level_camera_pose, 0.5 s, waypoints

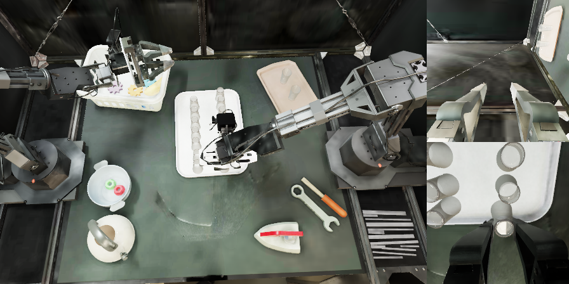R 38 786 282, -4 98 17, 100 3 8, 25. L -114 587 507, 93 0 36, 0 100 0, 46. Camera 842, 0 91 41, 100 0 0
R509696320496598517600503508025 L471647377593500536500600500046

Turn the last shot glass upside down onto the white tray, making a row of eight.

R511698321498598518600500508020
